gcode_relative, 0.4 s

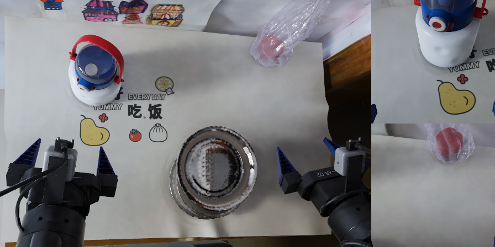R 236 -214 144, 80 13 -59, 17 -99 0, 103. L 244 229 138, 80 -11 -59, -15 -99 -3, 103. Camera 158 189 866, 17 -22 -96, -5 -98 22

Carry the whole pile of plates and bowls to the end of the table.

T1 G91 G1 X-14.7 Y-20.3 Z-10.2 A12.1 B2.0 C1.5 S62.4
T2 G91 G1 X-8.6 Y-31.9 Z-18.4 A-6.4 B9.8 C-1.2 S63.1
